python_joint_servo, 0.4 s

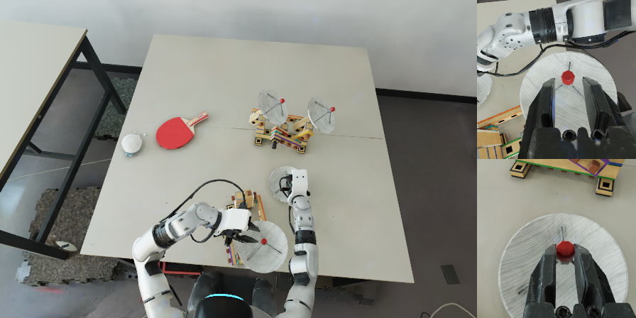R joints -63 -30 24 59 40 26 8, 496 -194 102, 86 11 -49, 13 -99 0, 16. L joints -88 45 -41 -3 -70 57 -50, 238 -57 284, -14 -86 -49, -99 14 4, 26. Camera 65 -12 1050, 47 2 -88, 6 -100 1
right.servo_j([-1.099, -0.517, 0.420, 1.033, 0.695, 0.447, 0.148])
right.gripper.move(0.016)
left.servo_j([-1.543, 0.790, -0.717, -0.052, -1.218, 0.996, -0.872])
left.gripper.move(0.026)

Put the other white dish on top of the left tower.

right.servo_j([-1.104, -0.564, 0.405, 0.908, 0.731, 0.566, 0.103])
right.gripper.move(0.000)
left.servo_j([-1.461, 0.840, -0.662, -0.057, -1.213, 0.929, -0.817])
left.gripper.move(0.050)
